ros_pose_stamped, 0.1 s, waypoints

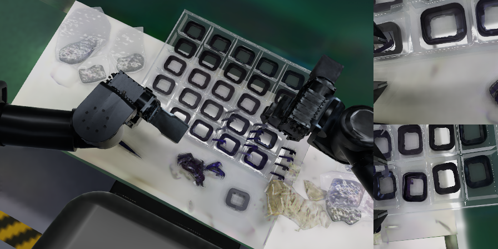R 398 -121 73, 0 0 -100, -15 -99 0, 60. L 292 202 15, 3 9 -100, -99 16 -1, 51. Camera 170 7 859, 17 9 -98, 45 -90 0
right_pose: {position: {x: 0.3982, y: -0.1210, z: 0.0730}, orientation: {x: -0.997, y: 0.075, z: 0.000, w: 0.001}}
right_gripper: {position: 0.0599}
left_pose: {position: {x: 0.2925, y: 0.2018, z: 0.0154}, orientation: {x: -0.647, y: 0.761, z: 0.026, w: 0.041}}
left_gripper: {position: 0.0510}

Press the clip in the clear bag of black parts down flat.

right_pose: {position: {x: 0.3975, y: -0.1207, z: 0.0724}, orientation: {x: -0.997, y: 0.072, z: 0.001, w: 0.000}}
right_gripper: {position: 0.0603}
left_pose: {position: {x: 0.2889, y: 0.2000, z: 0.0154}, orientation: {x: -0.645, y: 0.763, z: 0.026, w: 0.038}}
left_gripper: {position: 0.0503}
